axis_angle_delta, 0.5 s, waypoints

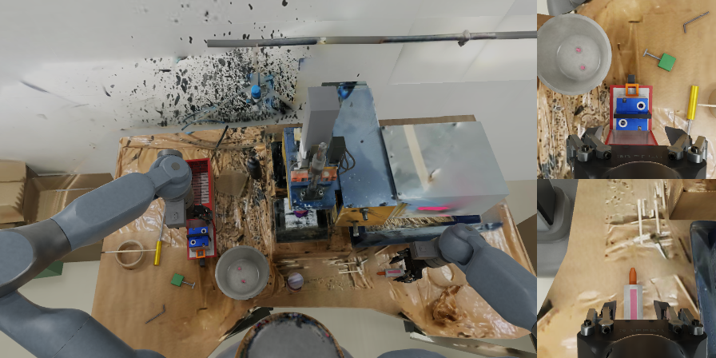R 310 -402 21, 0 28 -96, 100 0 0, 51. L 436 221 185, -2 0 -100, -6 100 0, 86. Camera 48 24 1187, 47 -3 -88, -5 -100 1

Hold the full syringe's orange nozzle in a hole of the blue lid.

right position: -0.2 -0.1 -0.2; rotation: -0.42 0.88 0.23 0.2; gripper: 1.1
left position: 0.0 0.0 0.0; rotation: 0.23 0.93 0.29 0.1; gripper: 8.6
